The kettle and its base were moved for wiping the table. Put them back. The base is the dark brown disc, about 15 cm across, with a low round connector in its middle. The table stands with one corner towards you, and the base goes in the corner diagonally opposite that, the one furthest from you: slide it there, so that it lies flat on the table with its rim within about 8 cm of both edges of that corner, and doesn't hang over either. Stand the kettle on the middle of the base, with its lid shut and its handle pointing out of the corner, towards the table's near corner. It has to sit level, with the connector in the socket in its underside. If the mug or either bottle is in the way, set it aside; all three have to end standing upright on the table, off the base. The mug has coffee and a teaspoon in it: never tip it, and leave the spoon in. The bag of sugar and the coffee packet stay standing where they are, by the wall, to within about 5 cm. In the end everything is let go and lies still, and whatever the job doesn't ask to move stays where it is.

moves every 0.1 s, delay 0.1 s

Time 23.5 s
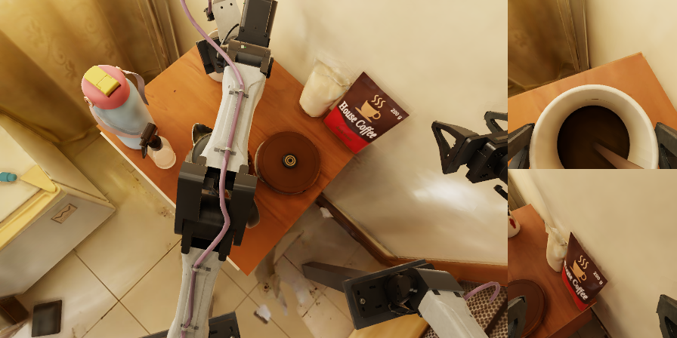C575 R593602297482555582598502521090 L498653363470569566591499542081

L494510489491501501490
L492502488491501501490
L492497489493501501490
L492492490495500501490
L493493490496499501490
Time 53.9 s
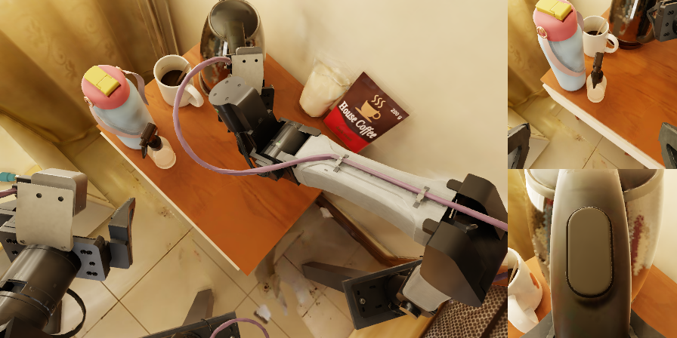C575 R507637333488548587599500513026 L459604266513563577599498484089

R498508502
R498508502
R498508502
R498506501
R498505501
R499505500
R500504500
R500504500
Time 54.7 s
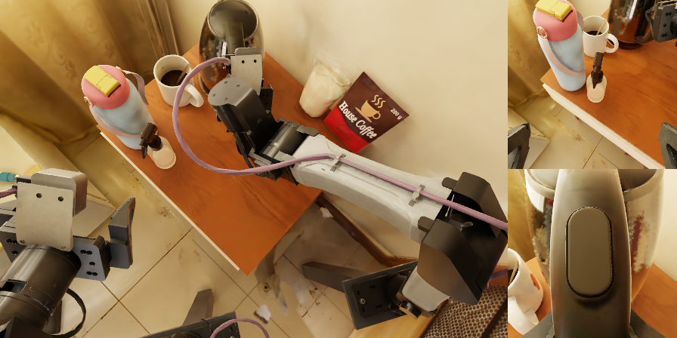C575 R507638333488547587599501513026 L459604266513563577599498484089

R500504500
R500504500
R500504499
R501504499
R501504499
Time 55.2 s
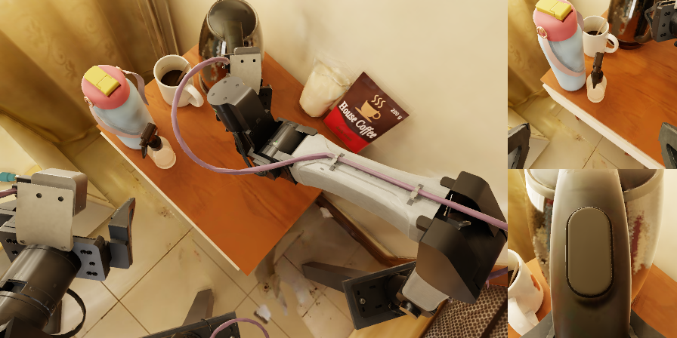C575 R506638333488547588599501513026 L459604266513563577599498484089

R501504499
R501504498499499499536
R501504498499499499536
R501505498498499499530
R505517493494498495500
R506522492493498493500
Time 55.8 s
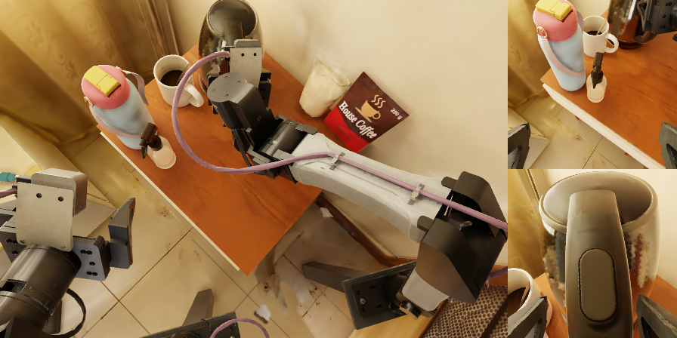C575 R505633335487541590599506512061 L459604266513563577599498484089

R506521492493498493500
R506521492493498493500
R509516484493499493500
R511508477494501494500
R510491463495497496500
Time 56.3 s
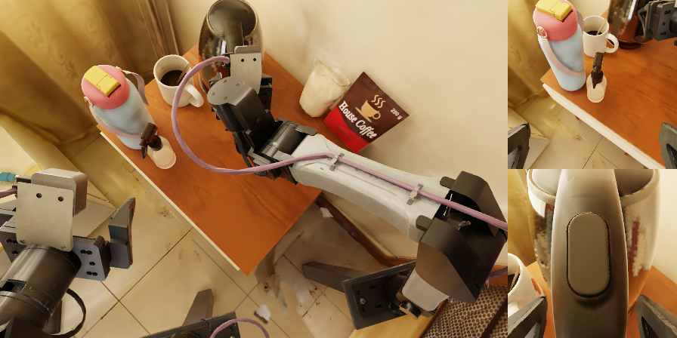C575 R507638333489547588599500513061 L459604266513563577599498484089

R507472453497494498500
R513461442497485499500
R520461439496477499500
R534470444494475498500
R537475451494476497500
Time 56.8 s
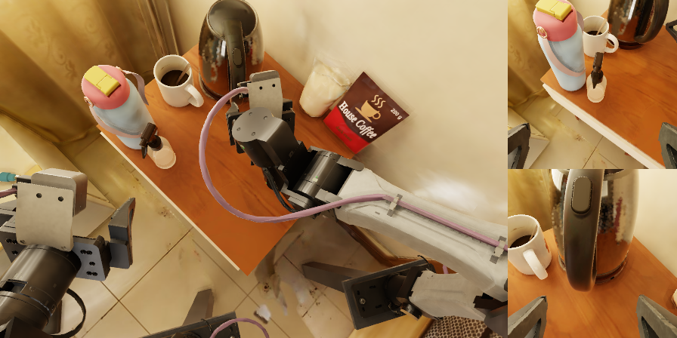C575 R514629313478552582596498527061 L459604266513563577599498484089

R531481466496482498500
R525487476497487498500
R513494487498492498500
R507499493499496499500
R502501497
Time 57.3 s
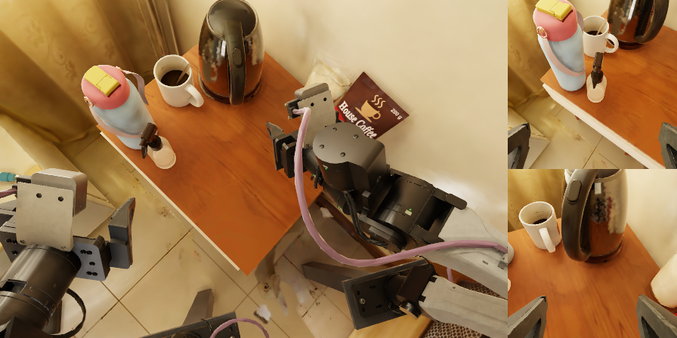C575 R526619303464554576591500542061 L459604266513563577599498484089

R501502498
hold
R500498499
R500498499
R500498499
R500498499
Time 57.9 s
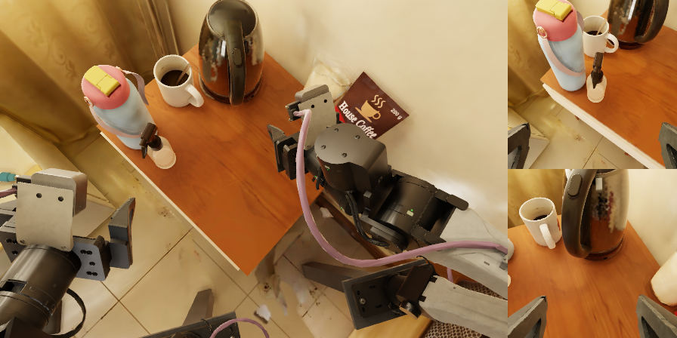C575 R527620302464555575590500543061 L459604266513563577599498484089

hold
hold
hold
hold
hold
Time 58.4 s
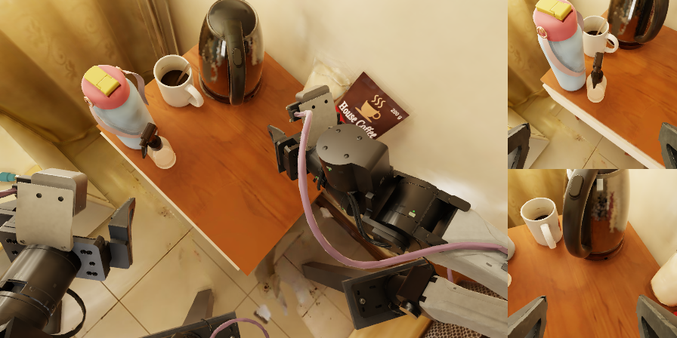C575 R527620302463555575590500544061 L459604266513563577599498484089

hold
hold
hold
hold
hold
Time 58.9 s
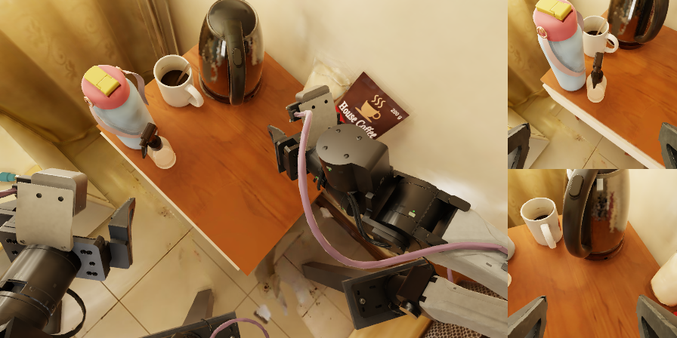C575 R527620302463555575590500544061 L459604266513563577599498484089

hold
hold
hold
hold
hold
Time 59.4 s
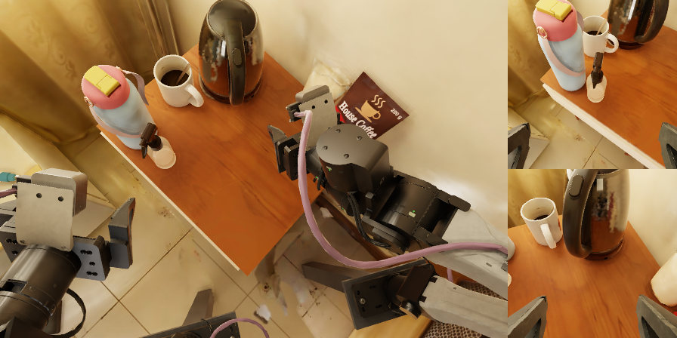C575 R527620302463555575590500544061 L459604266513563577599498484089

done
